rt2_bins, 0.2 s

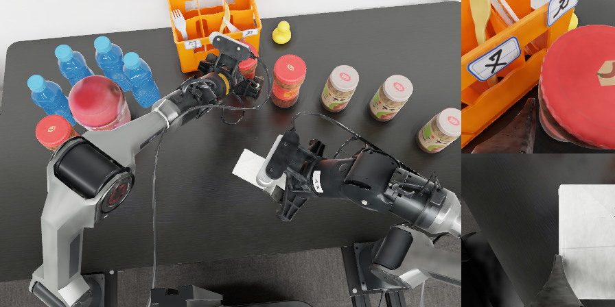R 148 -98 190, 29 44 -85, 83 -55 0, 49. L 437 -70 79, 58 -45 -68, -61 -79 0, 89. Camera -46 -5 895, 34 -2 -94, -11 -99 -1

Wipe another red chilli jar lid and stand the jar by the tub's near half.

0 128 128 128 128 128 128 169 127 129 129 129 128 128 49
